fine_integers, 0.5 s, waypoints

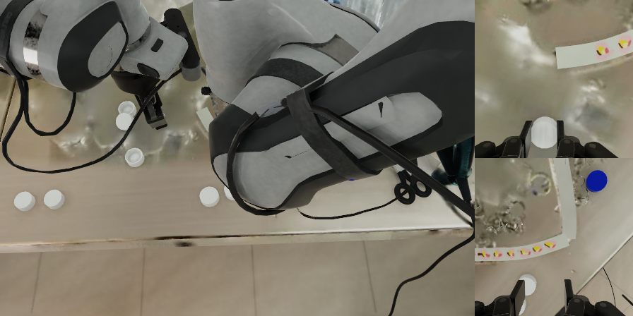R 290 26 87, 0 0 -100, -78 -63 0, 45. L 444 201 17, 0 0 -100, -95 -30 0, 29. Camera -17 8 700, 47 7 -88, -3 -99 -10
29004,2559,8664,-28347,13538,46,4518,44406,20113,1672,-25328,18550,73,2892

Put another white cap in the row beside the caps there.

28995,2562,8659,-28350,13536,52,4562,39638,23938,7053,-25329,18538,62,64
